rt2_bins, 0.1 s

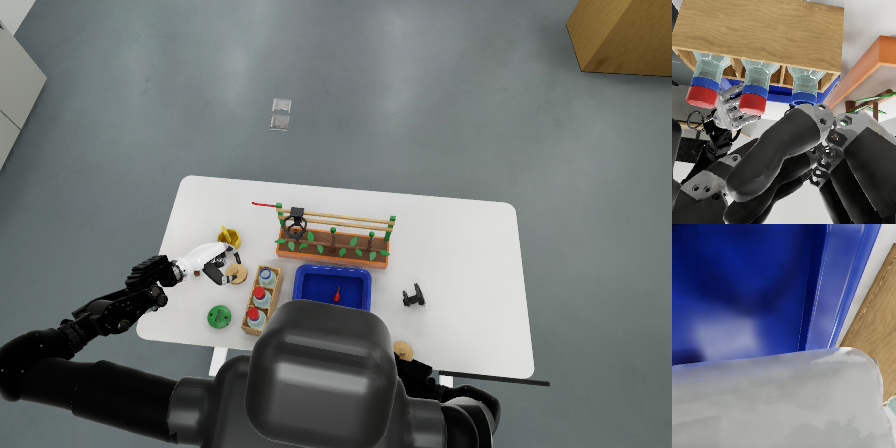R 265 42 36, 54 35 -76, -1 91 41, 17, tips -36 136 188, -37 175 197, -41 131 146, -61 134 136, -82 139 129. L 340 236 170, -8 -84 -53, 99 -2 -13, 34, tips 52 109 186, 56 179 197, 56 125 144, 76 130 135, 97 134 126. Camera -5 -34 1180, 44 2 -90, 8 -100 2

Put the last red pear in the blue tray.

0 128 128 127 127 128 128 255 128 128 128 128 128 128 128 128 128 128 128 128 128 128 128 128 128 128 128 128 128 150 128 128 128 128 128 128 128 128 128 128 128 128 128 128 128
